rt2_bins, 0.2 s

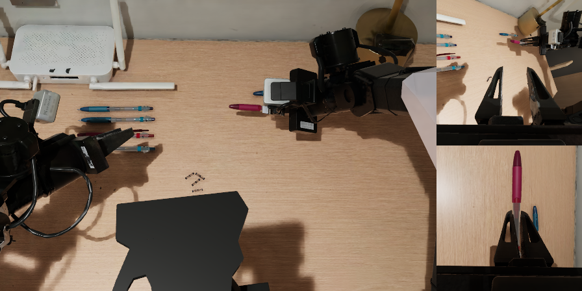R 425 -166 86, 35 56 -75, 93 -14 33, 8. L 344 90 194, 56 -76 -33, -39 -59 71, 30. Camera -11 7 851, 44 -8 -90, -13 -99 3

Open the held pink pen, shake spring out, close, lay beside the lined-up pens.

0 125 133 136 129 119 134 255 131 115 124 125 128 124 186
